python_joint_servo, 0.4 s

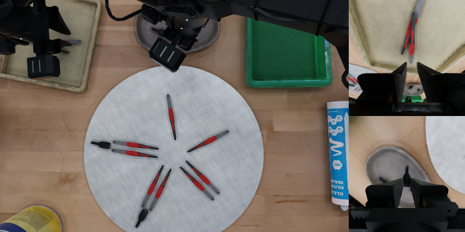R joints -22 133 114 -67 1 10, 183 -32 49, 3 6 -100, -84 54 1, 13. L joints 45 88 46 -33 13 -141, 177 221 38, 2 -33 -94, 100 6 -1, 21. Camera -2 -15 704, 2 1 -100, -1 -100 -1
right.servo_j([-0.390, 2.329, 1.998, -1.173, 0.016, 0.173])
right.gripper.move(0.013)
left.servo_j([0.788, 1.529, 0.800, -0.571, 0.219, -2.468])
left.gripper.move(0.021)

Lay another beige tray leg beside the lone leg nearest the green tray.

right.servo_j([-0.143, 2.094, 1.620, -1.035, 0.029, 0.480])
right.gripper.move(0.000)
left.servo_j([0.790, 1.582, 0.761, -0.486, 0.218, -2.467])
left.gripper.move(0.019)
